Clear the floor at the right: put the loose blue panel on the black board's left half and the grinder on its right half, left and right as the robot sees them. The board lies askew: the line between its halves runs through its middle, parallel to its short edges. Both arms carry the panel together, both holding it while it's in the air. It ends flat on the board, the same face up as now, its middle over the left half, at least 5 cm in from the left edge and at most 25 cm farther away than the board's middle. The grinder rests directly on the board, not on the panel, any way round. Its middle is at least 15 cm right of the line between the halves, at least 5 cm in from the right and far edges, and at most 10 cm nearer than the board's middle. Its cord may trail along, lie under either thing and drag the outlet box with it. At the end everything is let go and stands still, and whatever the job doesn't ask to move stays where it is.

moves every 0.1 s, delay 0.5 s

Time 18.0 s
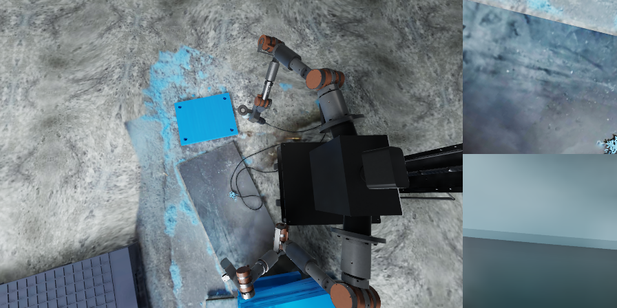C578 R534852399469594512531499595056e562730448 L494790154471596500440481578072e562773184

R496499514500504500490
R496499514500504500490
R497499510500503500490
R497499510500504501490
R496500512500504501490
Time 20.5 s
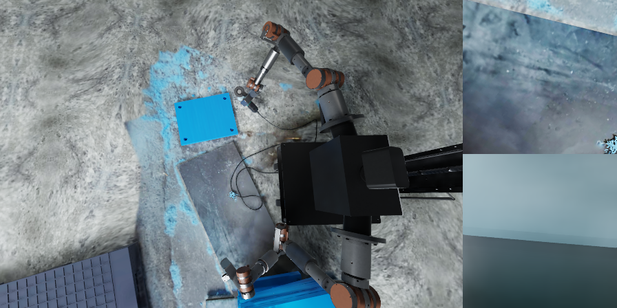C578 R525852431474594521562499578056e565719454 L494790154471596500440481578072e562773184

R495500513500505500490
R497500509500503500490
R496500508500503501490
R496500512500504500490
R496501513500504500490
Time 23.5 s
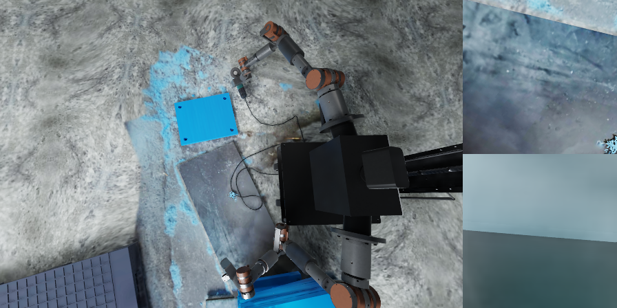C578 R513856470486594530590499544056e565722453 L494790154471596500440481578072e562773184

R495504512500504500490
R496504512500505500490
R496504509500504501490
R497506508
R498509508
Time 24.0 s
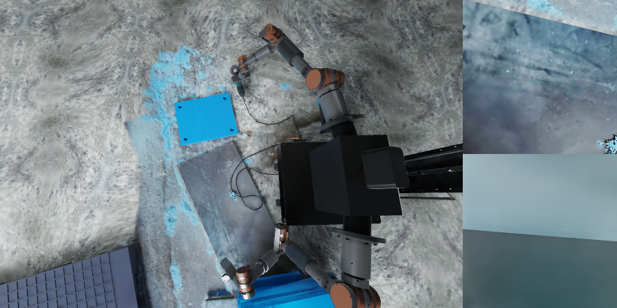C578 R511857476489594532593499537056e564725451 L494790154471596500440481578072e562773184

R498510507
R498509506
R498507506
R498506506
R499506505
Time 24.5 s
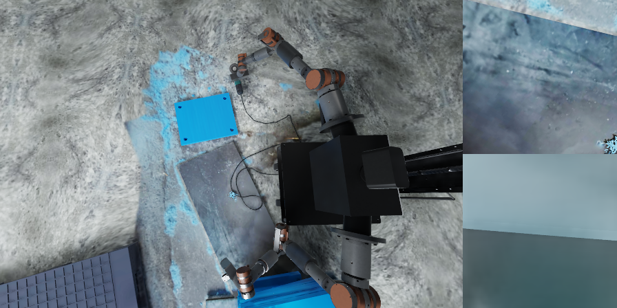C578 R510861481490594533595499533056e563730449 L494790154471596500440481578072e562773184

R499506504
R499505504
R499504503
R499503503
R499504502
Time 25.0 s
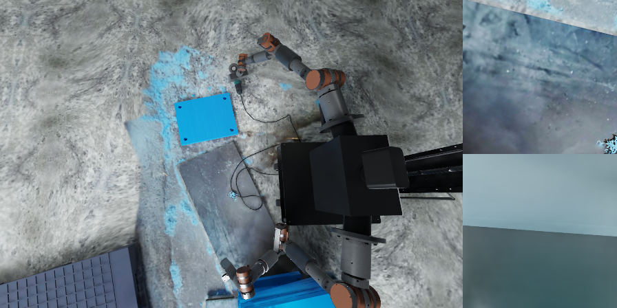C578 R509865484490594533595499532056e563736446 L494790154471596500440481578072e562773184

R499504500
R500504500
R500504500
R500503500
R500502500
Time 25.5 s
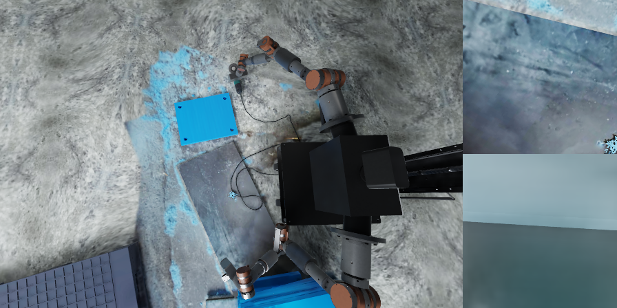C578 R508867486490594533595499532056e562739444 L494790154471596500440481578072e562773184

R500503500
R500503499
R500502499
R500502500
R500503500
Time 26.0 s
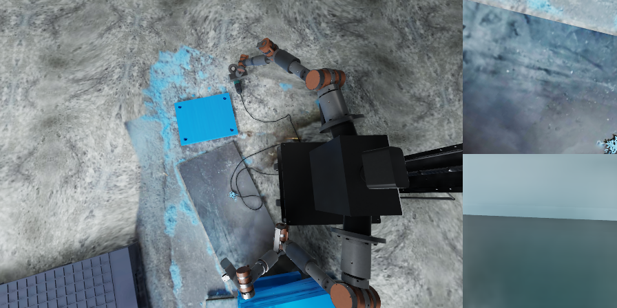C578 R508868487489594533595500532056e562741442 L494790154471596500440481578072e562773184

R500503499
R500502499
R500502500
R500503500
R500503499
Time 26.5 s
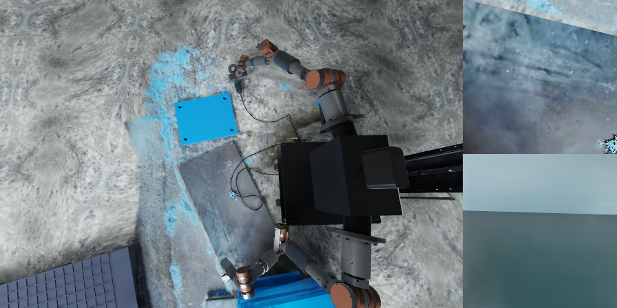C578 R507870487489594533595500532056e562742441 L494790154471596500440481578072e562773184

R500502499
hold
hold
hold
hold
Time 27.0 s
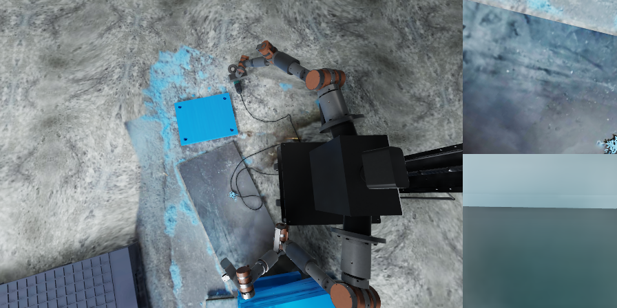C578 R507871487489594533595500531056e561744440 L494790154471596500440481578072e562773184

hold
hold
R500500500500500500517
R500500500500500500517
R500500500500500500509
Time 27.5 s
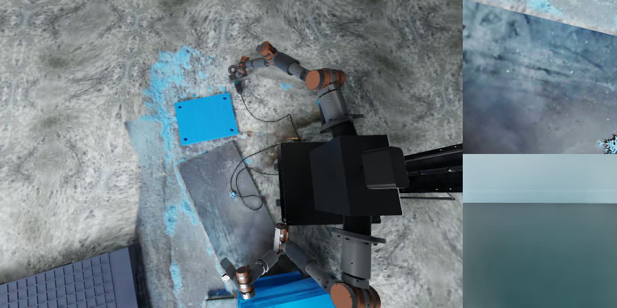C578 R508872486489594533595500532056e561745439 L494790154471596500440481578072e562773184

hold
hold
hold
hold
hold
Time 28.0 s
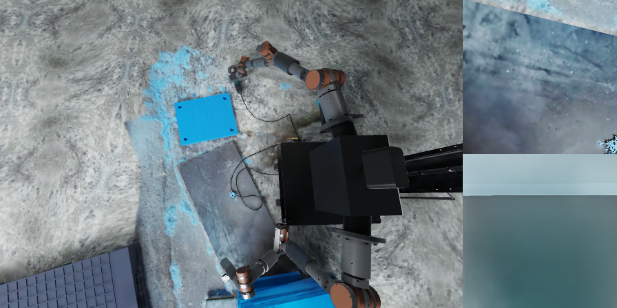C578 R508871486489594533595500532073e562744440 L494790154471596500440481578072e562773184

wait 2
R501494498
R501489496
R501487497
R501486497
R501486497
R501486497
R501487497
R501490498
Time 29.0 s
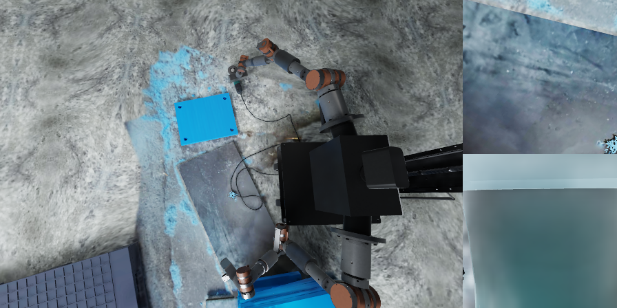C578 R508868485489594533595500531072e562739443 L494790154471596500440481578072e562773184

R501489497
R501487496
R501486497
R501487497
R500492499
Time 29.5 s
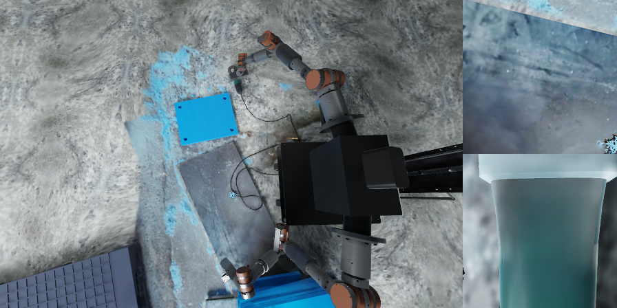C578 R509861483489594533595500532072e563731448 L494790154471596500440481578072e562773184

R500491498
R501488496
R501486497
R501487497
R500492498
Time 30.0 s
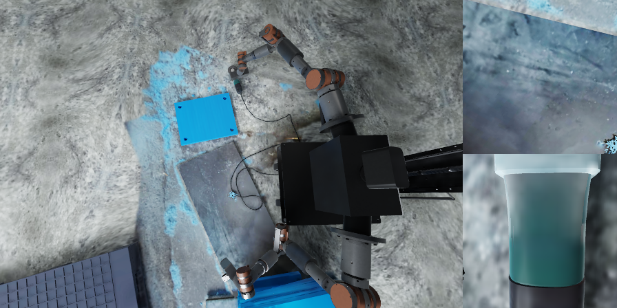C578 R509855482489594533595500532072e564724452 L494790154471596500440481578072e562773184

R496496497500493498460
R493498494501486496460
R491499493501484496460
R490499493501483496464
R491498493501484497481
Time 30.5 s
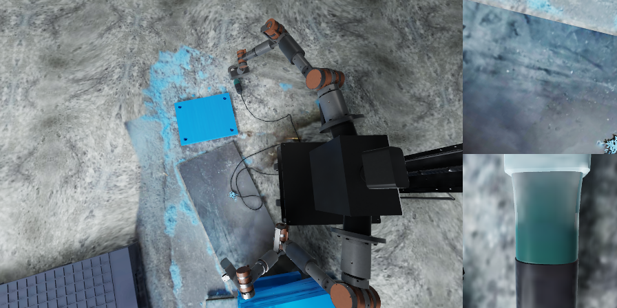C578 R510849480489594533595500532072e565719454 L494790154471596500440481578072e562773184

R491498493501484497500
R491498493501484496500
R491498493501484496500
R491499493501484496500e502505499
R491499493500484496500e502505499
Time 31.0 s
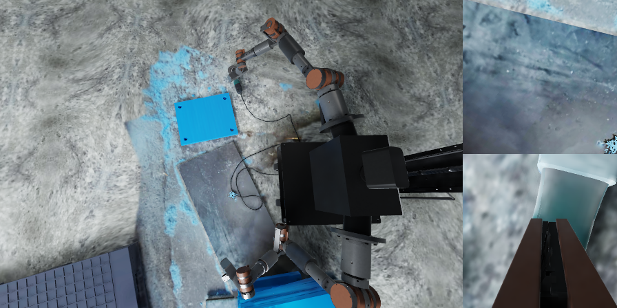C578 R506848477487594532581492559000e564719454 L494790154471596500440481578072e562773184

R492499494500484496500
R491499493501484497500
R491499493501484497500
R492499493501485496500
R494499496501492498500
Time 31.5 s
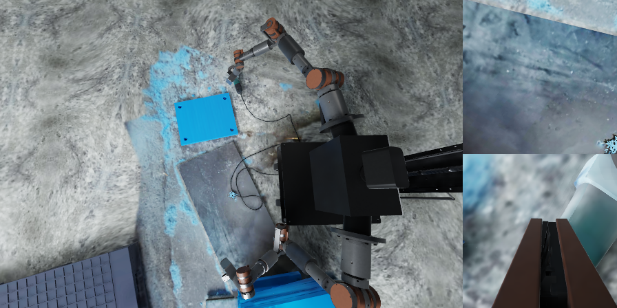C578 R500847473484594529559486579000e564720453 L494790154471596500440481578072e562773184

R494499496500493499500
R494499495500488497500
R494499495501490497500
R494499496501492498500
R494499496500491498500
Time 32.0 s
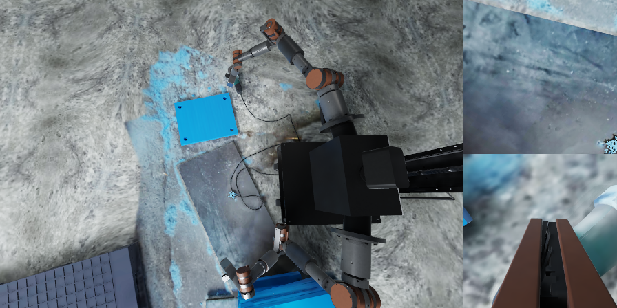C578 R497847470483595526532481593000e563721452 L494790154471596500440481578072e562773184

R495499496500491498500
R496499497500493499500
R497499497501494499500
R497500497501494499500
R496500497500494499500
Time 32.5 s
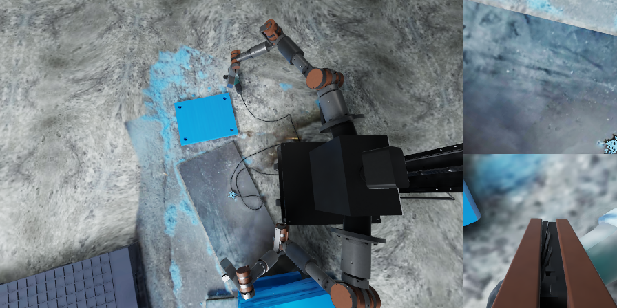C578 R494846467484596523512478597000e561722451 L494790154471596500440481578072e562773184

R497500498500495499500
R497500498500496499500
R498499498500496499500
R498499498500497499500
R498500499500497499500
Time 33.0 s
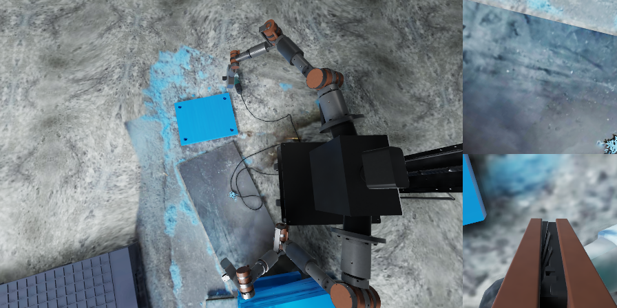C578 R492846466483596522498477597000e561722451 L494790154471596500440481578072e562773184

R497500499500497499500
R498500498500497499500
R498499498500496500500
R498499499501496500500
R499500499501497499500
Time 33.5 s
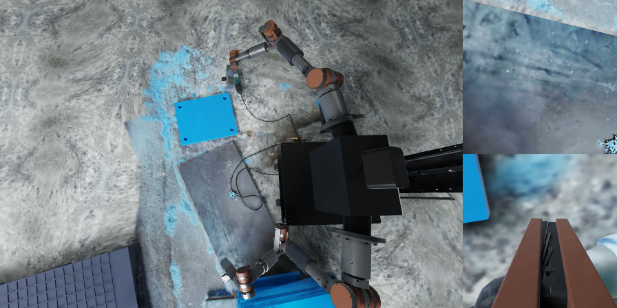C578 R491846465484596521491477597000e560723450 L494790154471596500440481578072e562773184

R498500498500497499500
R498500498500497499500
R498500498500497499500
R498500498500497500500
hold
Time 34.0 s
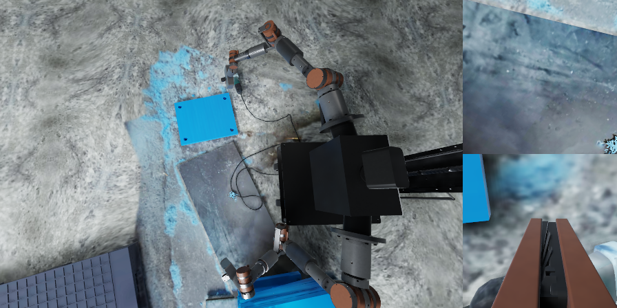C578 R490845465484596521484477596000e560723450 L494790154471596500440481578072e562773184

hold
hold
hold
R499506500
R499512499
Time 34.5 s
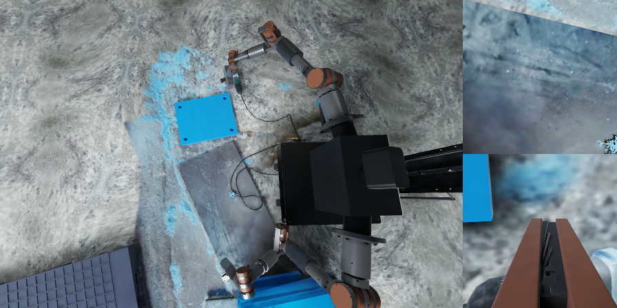C578 R489845464484597520479477595000e559724449 L494790154471596500440481578072e562773184

R500513498
R500514498
R500514498
R500514497
R500513498
R500513498
R500514498499500499500
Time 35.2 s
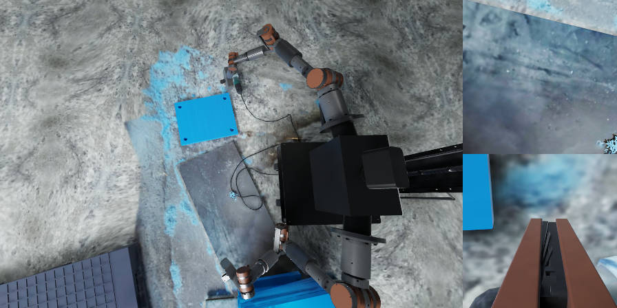C578 R488850463483597520479477595000e558728447 L494790154471596500440481578072e562773184

R500514497
R500514498
R500514498
R499514497
R499513497
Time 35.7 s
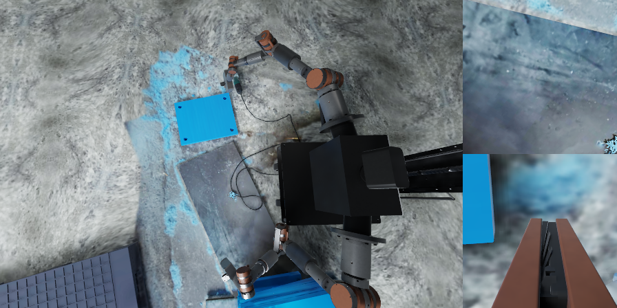C578 R488857463484597519479477595000e556734443 L494790154471596500440481578072e562773184

R500513498
R501514499
R501514499
R500514499
R500514499
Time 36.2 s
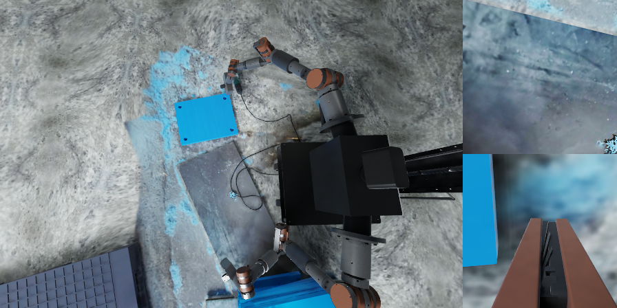C578 R488864462484597519479478595000e555740438 L494790154471596500440481578072e562773184

R501509492498500499500
R502503486496500497500
R502501491498500498500
R502500492498500499500
R505501490496500497500
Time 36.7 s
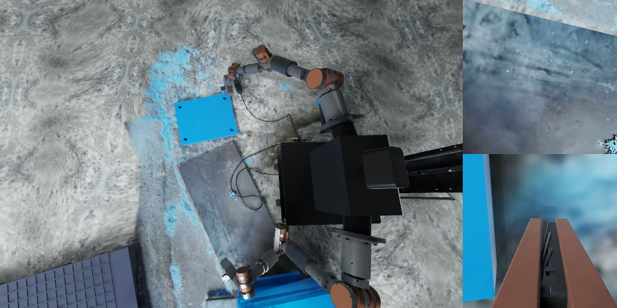C578 R488871462484597519478478595000e553746432 L494790154471596500440481578072e562773184

R505501490496500497500
R504500491497500498500
R504501492498500498500
R504501492498500498500
R504500493498500498500
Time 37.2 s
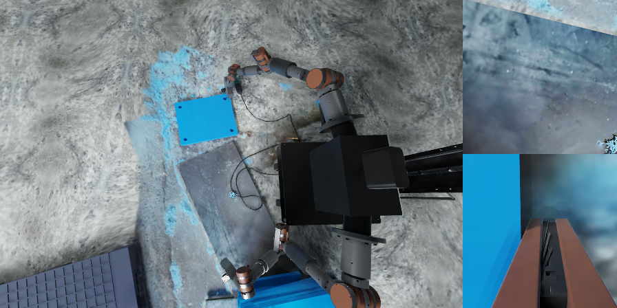C578 R490873458488598515478483596000e552748429 L494790154471596500440481578072e562773184

R504501493498500498500
R503501494498499499500
R503501495498499499500
R503501495
R502500495499500499500
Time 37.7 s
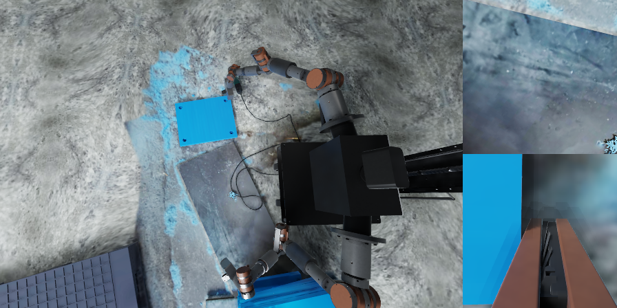C578 R492873453493599510478489597000e552748429 L494790154471596500440481578072e562773184

R503500496498500498500
R502500496
R501501496
R501501497499500499500
R501500497
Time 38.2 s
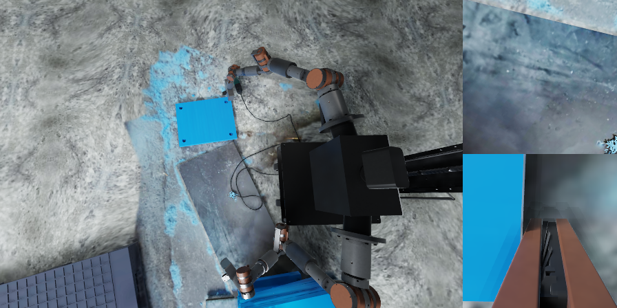C578 R494873451495600507478492597000e552748429 L494790154471596500440481578072e562773184

R501500496e503502501
R502500497
R502501498499500499500
R502501498
R500500497
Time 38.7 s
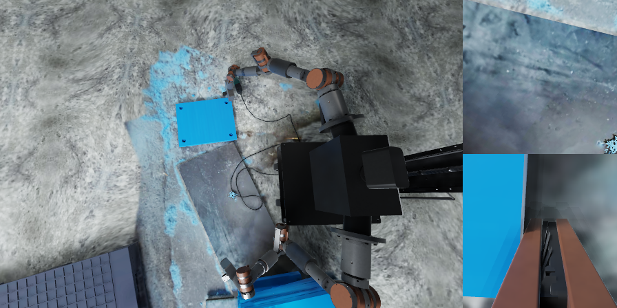C578 R495874449497600505478495597000e552749428 L494790154471596500440481578072e562773184

R501500497499500500500
R501500498
R501501498499499499500
R501500497
R501500496
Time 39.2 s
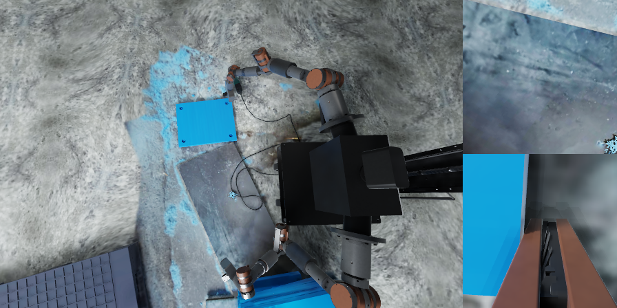C578 R495874448498600504478496597000e552749428 L494790154471596500440481578072e562773184

hold
hold
hold
hold
R501500497
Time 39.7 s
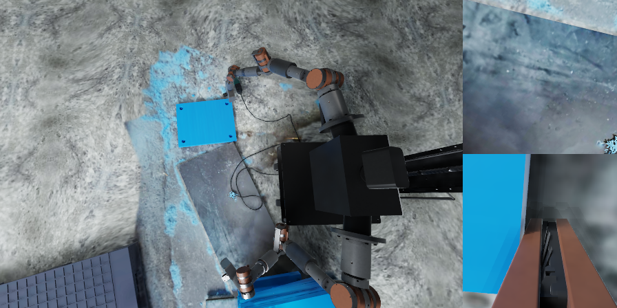C578 R496874447499600503477497597000e552749429 L494790154471596500440481578072e562773184

R501500495499500499500
R501500495
R501500495
R501500495
R501501495
R501501495
R501500494
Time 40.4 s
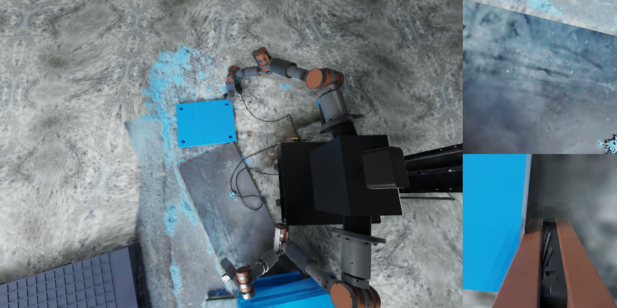C578 R497874446500600502477498597000e553749429 L494790154471596500440481578072e562773184

R501500494
R501501495
R500501494
R501500494
R501500493
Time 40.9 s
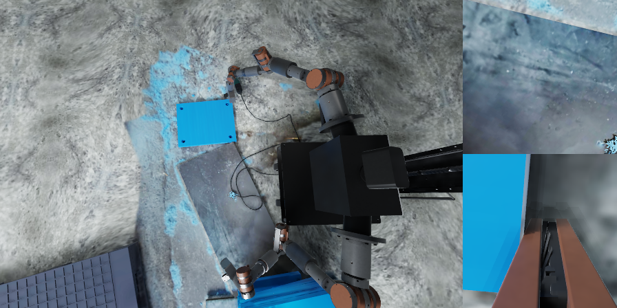C578 R498874446500600504478496598000e553748430 L494790154471596500440481578072e562773184

R501501492
R501501491
R501500490
R501500490
R501501489
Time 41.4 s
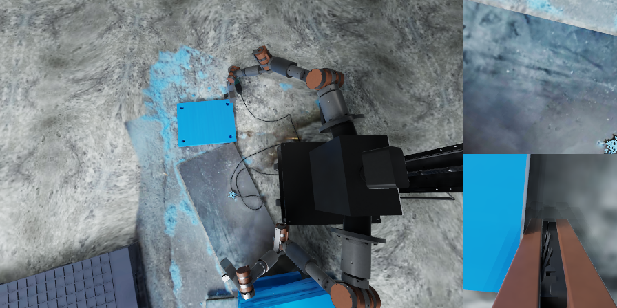C578 R498874446500600504479496598000e554748431 L494790154471596500440481578072e562773184

R501500487
R502500488
R502501487
R502501487
R502500488
R501500488
R502501487
R502501487
R502500487
R501500488
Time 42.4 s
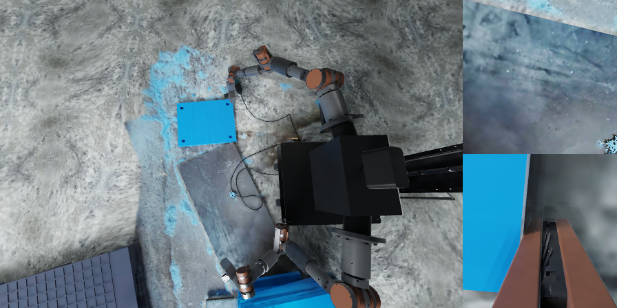C578 R498874446500600504479496598000e554748431 L494790154471596500440481578072e562773184

R502501488
R502501487
R501500488
R501500487
R502501488
R501501493
R500500500
R499500502
R501501499
R503501497
R503500498
R503500498
R503501497
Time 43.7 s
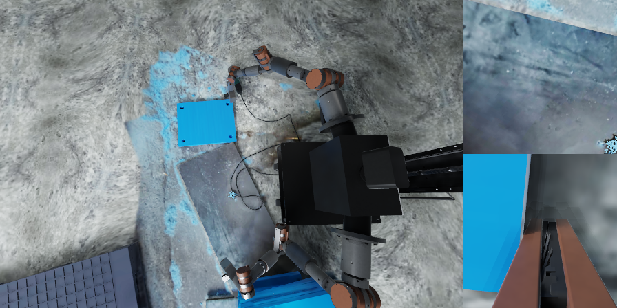C578 R498874446500600503478497597000e554748431 L494790154471596500440481578072e562773184

R504501497
R504500497
R504500498
R503501498
R503501497
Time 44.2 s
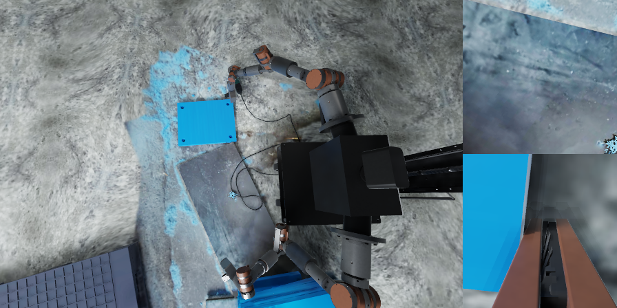C578 R499874446500600503478497597000e555748432 L494790154471596500440481578072e562773184

R504500497
R504500498
R503500497
R503501497
R504501497
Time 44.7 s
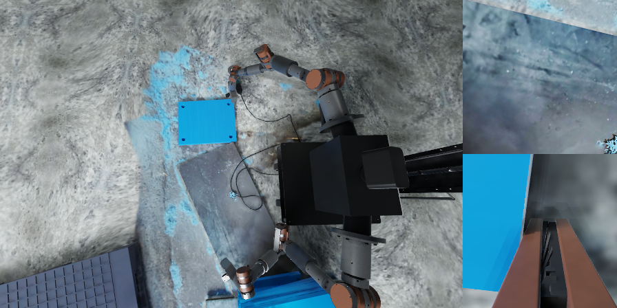C578 R501874446499600503478497598000e557747434 L494790154471596500440481578072e562773184

R504500497
R504500497
R503501497
R503501498
R504500497
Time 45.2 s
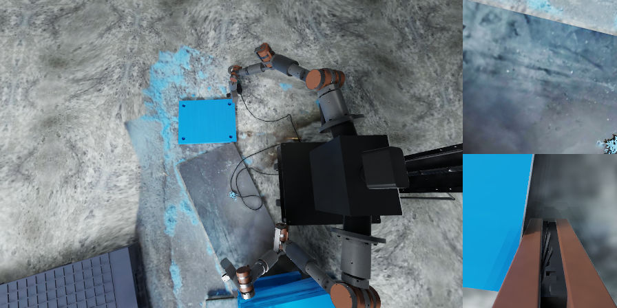C578 R503874446500600503478497597000e558747435 L494790154471596500440481578072e562773184

R504500497
R504500497
R504501497
R503501497
R503500497
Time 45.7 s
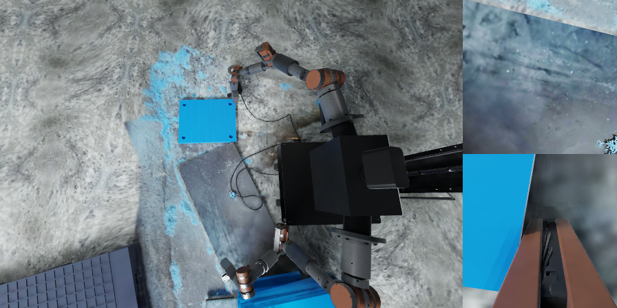C578 R505874446500600503478497597000e559746437 L494790154471596500440481578072e562773184

R503500497
R504501497
R504500497
R504500497
R504501497
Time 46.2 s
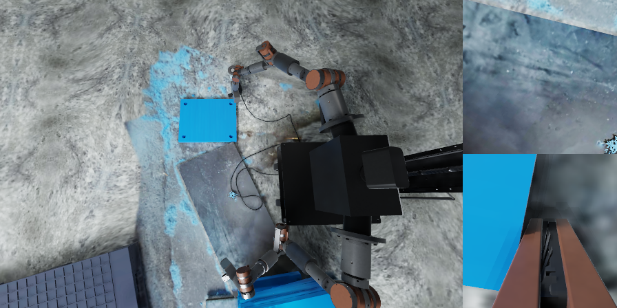C578 R506874446500600503478497597000e560745438 L494790154471596500440481578072e562773184

R503501497
R503500496
R504500496
R504501497
R502501497
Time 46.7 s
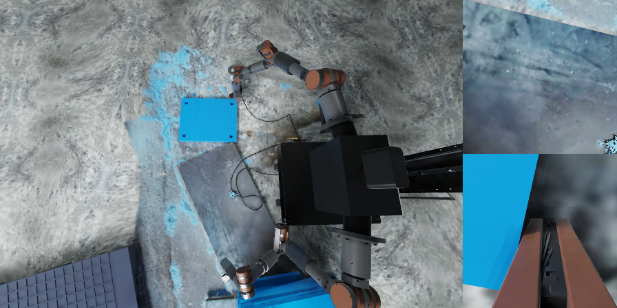C578 R508874446500600503478497597000e562744440 L494790154471596500440481578072e562773184

R502500496
R502500497
R502501497
R502501496
R503500496
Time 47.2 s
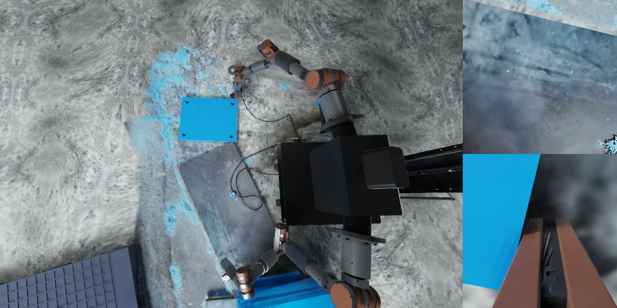C578 R510874446500600504478496597000e563744441 L494790154471596500440481578072e562773184

R503500497
R502501497
R502501496
R502500496
R502500497
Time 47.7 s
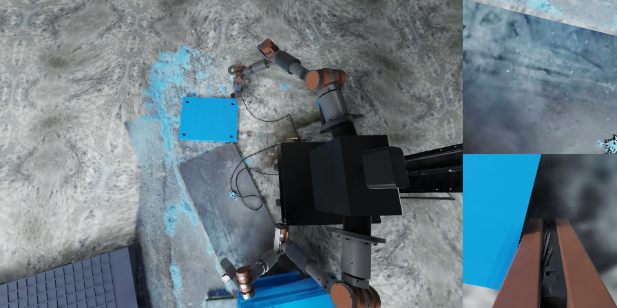C578 R511874446500600504478496597000e563743441 L494790154471596500440481578072e562773184

R503500497
R503500496
R501501496
R500501497
R499500497
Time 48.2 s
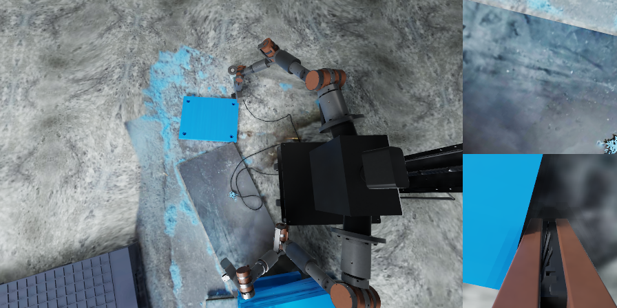C578 R512874446500600504478496597000e564743442 L494790154471596500440481578072e562773184

R500500496
R500501496
R500501497
R500500497
R499500496
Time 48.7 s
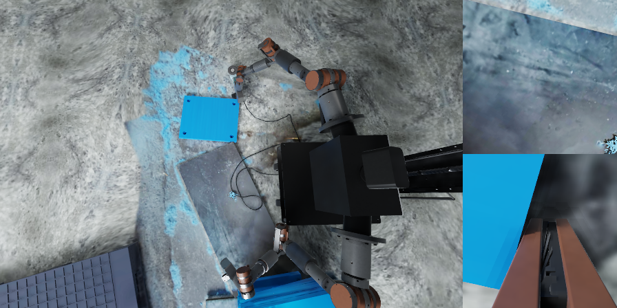C578 R513874446500600504478496597000e564742443 L494790154471596500440481578072e562773184

R500500497
R500501497
R499501496
R500500496
R500500497
R500501501
R500501505
R500500506
R501500507
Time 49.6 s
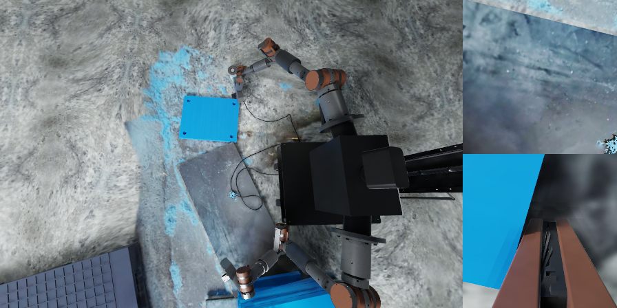C578 R513874446500600504478496597000e564742442 L494790154471596500440481578072e562773184

R501494504
R501488501
R500486501
R500486501
R500491501
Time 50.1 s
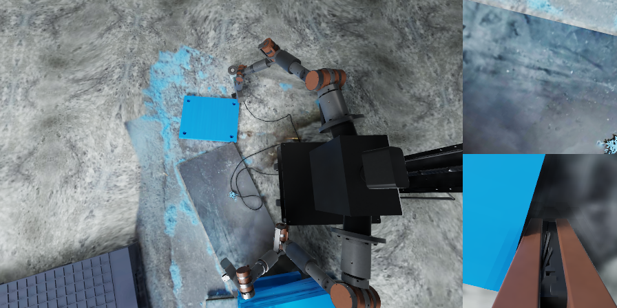C578 R513874446500600501476499597000e565742443 L494790154471596500440481578072e562773184

R502492502
R504489501500499500500
R504487502500498500500
R504488503
R508492503
